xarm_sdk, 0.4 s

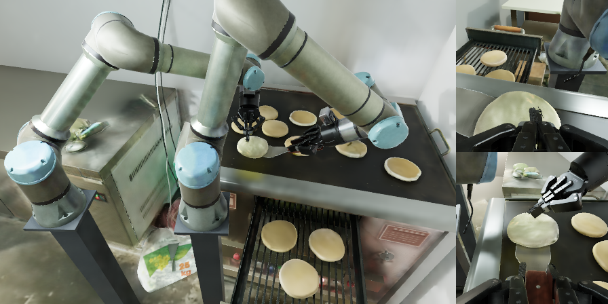R 207 -527 256, 31 74 -59, 94 -34 7, 28. L 269 -370 238, -78 4 -62, 5 100 1, 0. Camera -530 -344 849, 76 5 -65, 4 -100 -2
right.set_servo_cartesian([206.7, -527.2, 256.5, 173.6, -53.6, 75.1])
right.set_gripper_position(269)
left.set_servo_cartesian([269.1, -369.5, 238.2, 179.3, -51.5, 177.9])
left.set_gripper_position(0)

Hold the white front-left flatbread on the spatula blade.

right.set_servo_cartesian([213.0, -534.1, 251.0, 173.2, -56.2, 77.6])
right.set_gripper_position(0)
left.set_servo_cartesian([322.8, -328.1, 317.6, 178.4, -49.2, 188.8])
left.set_gripper_position(425)
